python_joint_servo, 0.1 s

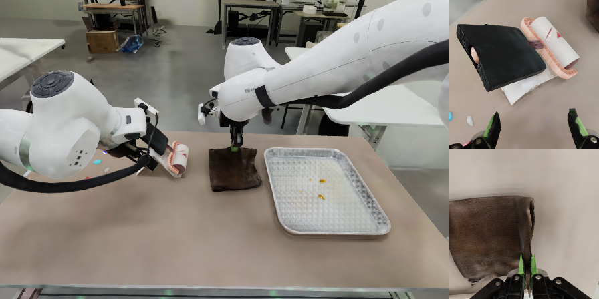R joints 29 23 6 -99 -9 129 -53, 579 -37 75, 14 1 -99, 99 8 14, 9. L joints -19 -16 0 -158 1 172 14, 472 234 92, 47 -17 -87, -52 -85 -12, 87. Camera -71 24 560, 79 -4 -61, -1 -100 4
right.servo_j([0.506, 0.409, 0.100, -1.729, -0.153, 2.246, -0.919])
right.gripper.move(0.009)
left.servo_j([-0.339, -0.281, -0.003, -2.753, 0.020, 2.999, 0.251])
left.gripper.move(0.087)

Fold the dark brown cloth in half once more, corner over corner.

right.servo_j([0.506, 0.418, 0.097, -1.716, -0.153, 2.243, -0.921])
right.gripper.move(0.000)
